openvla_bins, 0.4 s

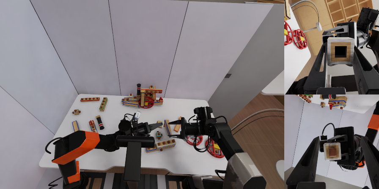R 147 185 621, -83 17 53, -15 85 -51, 59. L 92 158 612, 95 -25 20, 8 -44 -89, 31. Camera 808, 4 -69 -72

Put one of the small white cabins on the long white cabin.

122 115 116 136 118 142 156 128 128 129 128 128 128 1
